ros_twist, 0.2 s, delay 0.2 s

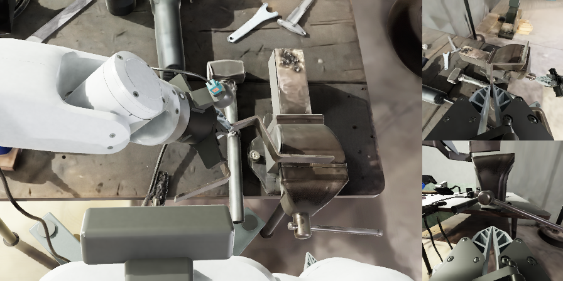R 114 -279 11, 98 14 -13, 14 -99 0, 0. L 288 -108 198, 25 -62 -74, -93 -36 0, 5. Camera -8 7 847, 39 -13 -91, -5 -99 12

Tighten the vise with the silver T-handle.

right_twist: {linear: {x: 0.104, y: -0.026, z: 0.001}, angular: {x: 0.05, y: 0.05, z: 0.03}}
right_gripper: {position: 0.000}
left_twist: {linear: {x: 0.000, y: 0.000, z: 0.000}, angular: {x: 0.00, y: 0.00, z: 0.00}}
left_gripper: {position: 0.000}
